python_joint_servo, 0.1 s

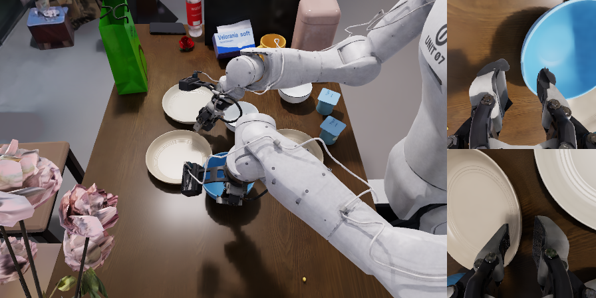R joints -57 -83 76 -73 -52 40 50, 580 -181 51, 57 10 -82, -45 -79 -41, 25. L joints 30 -67 -28 -80 23 45 -70, 488 84 108, 21 -16 -97, -1 -99 16, 30. Camera 492 497 819, 1 -61 -79, -100 -2 0
right.servo_j([-0.987, -1.450, 1.329, -1.267, -0.902, 0.694, 0.876])
right.gripper.move(0.025)
left.servo_j([0.524, -1.175, -0.486, -1.389, 0.397, 0.791, -1.221])
left.gripper.move(0.030)

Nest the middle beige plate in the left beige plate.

right.servo_j([-0.971, -1.490, 1.341, -1.163, -0.887, 0.645, 0.796])
right.gripper.move(0.023)
